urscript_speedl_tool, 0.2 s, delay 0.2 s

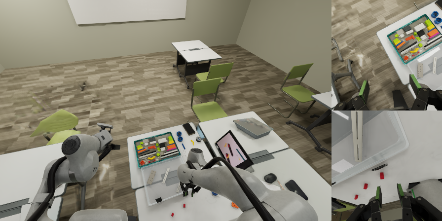R 164 1043 252, -6 90 -44, 99 1 -12, 38. L -324 741 428, 4 87 49, 100 1 -9, 88. Camera 1137, 1 71 70, 100 -1 0

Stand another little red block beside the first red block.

speedl(in_tool([-0.028, -0.015, 0.051, 0.05, -0.02, 0.08]), a=5) # right
rq_move(145) # right
speedl(in_tool([0.000, 0.000, 0.000, 0.00, 0.00, 0.00]), a=5) # left
rq_move(0) # left
